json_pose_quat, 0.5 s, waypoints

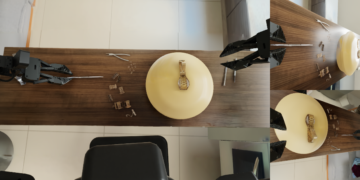R 401 -336 155, -3 65 -76, 100 -1 -4, 25. L 390 215 22, 0 -80 -60, -100 0 0, 14. Camera 160 -19 840, 20 -2 -98, -2 -100 2
{"right": {"position": [0.401, -0.336, 0.155], "rotation": [0.256, -0.671, -0.657, -0.230], "gripper": 0.025}, "left": {"position": [0.390, 0.215, 0.022], "rotation": [0.315, 0.632, -0.633, 0.316], "gripper": 0.014}}

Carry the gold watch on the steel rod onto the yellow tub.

{"right": {"position": [0.401, -0.335, 0.155], "rotation": [0.253, -0.672, -0.658, -0.226], "gripper": 0.026}, "left": {"position": [0.391, 0.243, 0.080], "rotation": [0.312, 0.631, -0.634, 0.321], "gripper": 0.026}}
